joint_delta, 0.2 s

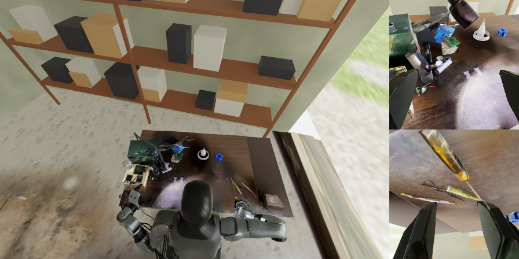R joints -9 -100 55 -41 -73 18 38, 180 -260 90, 49 -13 -86, 32 95 4, 38. L joints 11 18 78 -41 -23 50 -83, 154 284 225, 90 -34 -26, -35 -94 3, 82. Camera -108 23 1121, 62 4 -78, 10 -99 3

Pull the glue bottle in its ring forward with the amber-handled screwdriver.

R505465507548440432399499
